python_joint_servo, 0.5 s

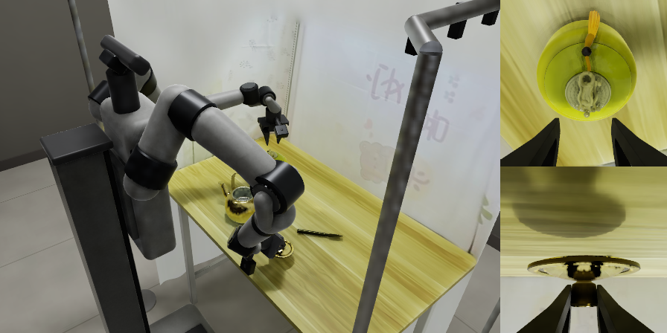R joints -55 57 -121 -108 -107 36 -44, 310 -184 60, 74 5 -67, -6 100 0, 18. L joints -31 23 -21 -88 -54 1 -99, 557 169 160, 0 0 -100, -94 35 0, 39. Camera -281 -845 945, 48 67 -56, 81 -59 0
right.servo_j([-0.961, 1.000, -2.106, -1.881, -1.873, 0.637, -0.774])
right.gripper.move(0.018)
left.servo_j([-0.533, 0.401, -0.365, -1.543, -0.938, 0.019, -1.724])
left.gripper.move(0.039)

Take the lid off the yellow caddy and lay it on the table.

right.gripper.move(0.000)
left.servo_j([-0.529, 0.414, -0.412, -1.491, -0.927, 0.053, -1.631])
left.gripper.move(0.040)
